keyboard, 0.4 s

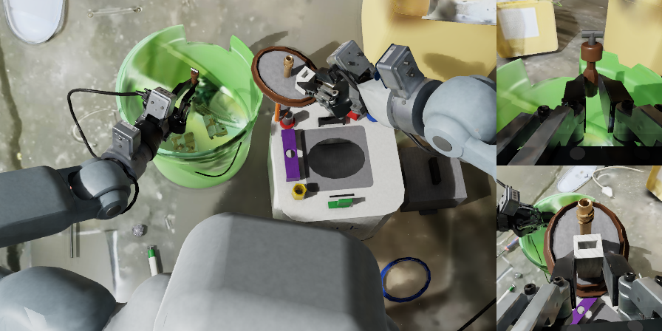R 93 892 448, -58 65 49, 65 1 76, 22. L -107 1091 540, 48 31 82, 87 0 -50, 13. Camera 1450, 0 95 32, 100 0 0

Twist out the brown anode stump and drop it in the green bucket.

R> x22 L> z38
